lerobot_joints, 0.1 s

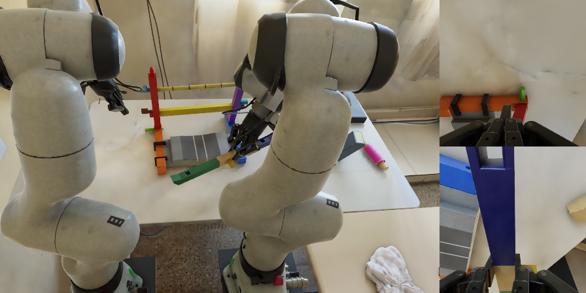R joints -14 1 3 -147 31 126 31, 369 -191 109, -20 46 -87, -91 -41 -1, 27. L joints -17 16 23 -121 -39 128 -62, 564 184 147, 3 -38 -93, 100 6 0, 0. Camera -317 -1 922, 66 -13 -74, -12 -99 7
{"right_j1.pos": -14.5, "right_j2.pos": 1.1, "right_j3.pos": 2.5, "right_j4.pos": -147.4, "right_j5.pos": 30.9, "right_j6.pos": 125.5, "right_j7.pos": 30.8, "right_grip.pos": 31, "left_j1.pos": -17.0, "left_j2.pos": 16.4, "left_j3.pos": 22.9, "left_j4.pos": -120.8, "left_j5.pos": -38.6, "left_j6.pos": 128.2, "left_j7.pos": -61.5, "left_grip.pos": 0}

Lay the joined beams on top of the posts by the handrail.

{"right_j1.pos": -14.5, "right_j2.pos": -8.0, "right_j3.pos": 2.7, "right_j4.pos": -143.1, "right_j5.pos": 28.2, "right_j6.pos": 113.4, "right_j7.pos": 40.0, "right_grip.pos": 0, "left_j1.pos": -17.0, "left_j2.pos": 16.4, "left_j3.pos": 22.9, "left_j4.pos": -120.8, "left_j5.pos": -38.6, "left_j6.pos": 128.2, "left_j7.pos": -61.5, "left_grip.pos": 0}
